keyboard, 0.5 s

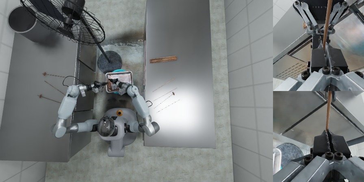R -273 1171 249, -80 40 44, 2 -72 69, 2. L -275 1131 205, 90 31 30, -2 72 -69, 2. Camera 2109, 0 99 11, 100 0 0

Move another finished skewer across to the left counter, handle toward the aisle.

R> w1 z13 L> x2
